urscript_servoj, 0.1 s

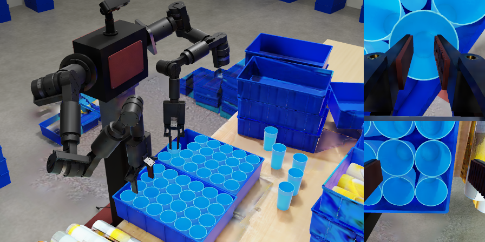R joints -65 49 121 -110 62 143 29, 446 -430 195, 3 1 -100, 2 -100 -1, 86. L joints -10 88 -5 -80 -83 70 -49, 354 -100 114, 14 -22 -96, -84 -55 0, 24. Camera 1207 -1295 1268, -46 68 -56, 83 56 0
servoj([-1.1341, 0.8625, 2.1171, -1.9139, 1.0863, 2.4885, 0.5106]) # right
rq_move(0) # right
servoj([-0.1707, 1.5443, -0.0912, -1.4013, -1.4549, 1.2302, -0.8593]) # left
rq_move(184) # left

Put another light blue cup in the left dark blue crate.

servoj([-0.1712, 1.5429, -0.0909, -1.4052, -1.4531, 1.2300, -0.8641]) # left
rq_move(160) # left
